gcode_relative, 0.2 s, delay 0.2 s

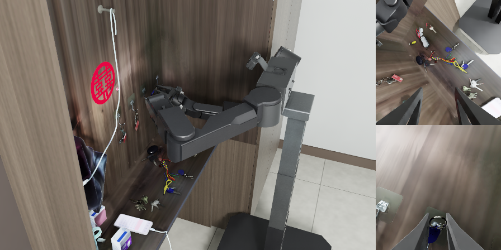R 587 -90 384, 83 19 52, -2 -93 36, 22. L 397 203 388, 2 -56 -83, -66 62 -43, 44. Camera -212 1463 1355, 31 -76 -56, -93 -38 0

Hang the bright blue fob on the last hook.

T1 G91 G1 X3.3 Y-39.8 Z-15.6 A1.8 B9.1 C-1.8 S0.0
T2 G91 G1 X0.0 Y0.0 Z0.0 A0.0 B0.0 C0.0 S46.1
